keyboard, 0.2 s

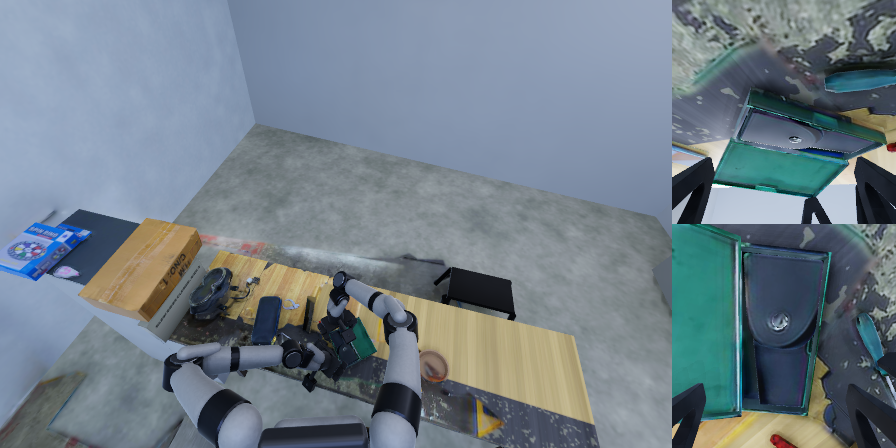R -3 1105 457, 13 97 -23, -87 0 -49, 89. L -22 1108 368, 39 86 33, -73 7 68, 89. Camera 1184, -1 73 68, 100 2 0

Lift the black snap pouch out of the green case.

L> d7 f8 s15 i2 e7 j1 x1
